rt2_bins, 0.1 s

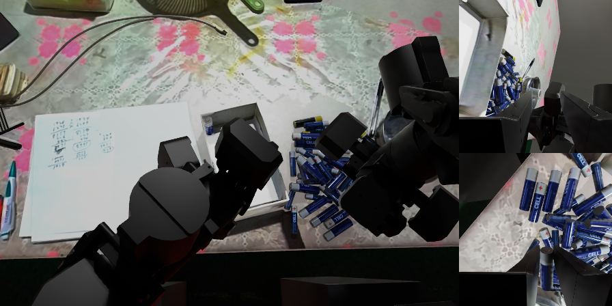R 204 -191 68, -1 1 -100, 72 69 0, 11. L 226 -38 152, 64 -67 -37, 25 -27 93, 28. Camera 94 13 545, 33 -1 -94, -3 -100 0

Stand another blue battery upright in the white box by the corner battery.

0 131 130 132 131 133 94 236 128 128 128 128 128 128 172
